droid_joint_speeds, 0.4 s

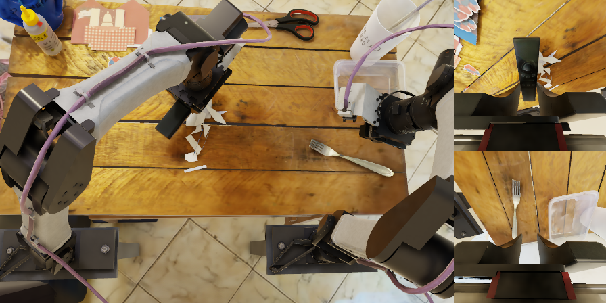R joints -30 83 59 -70 -19 -110, 216 -355 93, 12 31 -94, 98 -20 6, 34. L joints -42 114 91 -58 -3 -4, 284 13 72, 15 -5 -99, -61 -79 -5, 37. Camera 0 -6 846, 23 -7 -97, -2 -100 7

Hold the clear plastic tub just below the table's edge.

[0.03, 0.26, 0.22, 0.11, 0.01, -0.23, 0.60, 0.07, 0.30, 0.46, -0.15, 0.14, 0.73, 1.00]
